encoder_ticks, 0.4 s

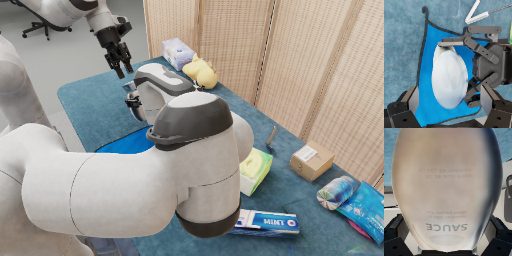R joints -43 76 71 -135 -5 162 44, 366 193 139, -31 87 -38, -95 -31 8, 77. L joints 7 -27 11 -161 -39 126 -22, 351 241 221, 13 -56 -82, 28 -77 57, 66. Camera 140 -627 698, 37 66 -65, 87 -49 0
1558,2915,2861,510,1989,3892,2552,77,2126,1746,2172,212,1609,3482,1802,66

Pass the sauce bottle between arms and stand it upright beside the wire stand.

1562,2909,2859,510,1988,3895,2553,38,2091,1794,2109,195,1559,3575,1785,70
